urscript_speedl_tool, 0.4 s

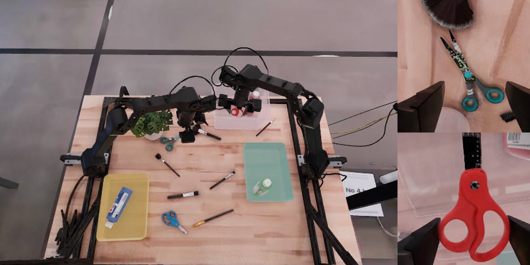R 173 939 543, -2 100 -9, 99 0 -16, 56. L -67 947 464, -17 99 0, 15 2 -99, 55. Camera 1035, 0 90 43, 100 0 0

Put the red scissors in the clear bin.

speedl(in_tool([0.012, 0.004, 0.155, 0.00, 0.01, 0.00]), a=5) # right
rq_move(188) # right
speedl(in_tool([-0.002, 0.000, 0.002, 0.00, 0.00, 0.00]), a=5) # left
rq_move(76) # left
